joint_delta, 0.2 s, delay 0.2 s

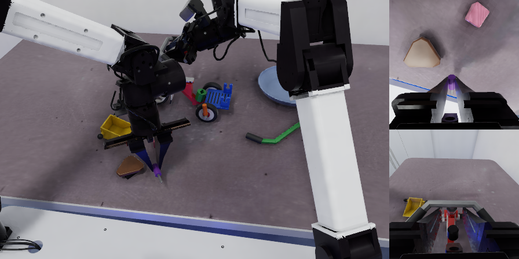R joints 26 131 115 -33 -50 -43, 450 66 160, 3 88 -47, 100 -3 2, 36. L joints -46 105 71 -57 13 -76, 195 41 40, -20 -15 -97, 51 -86 3, 12. Camera -250 -122 550, 74 13 -66, 17 -99 -1

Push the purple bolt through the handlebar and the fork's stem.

R510514509516506511501 L500500500500500500488
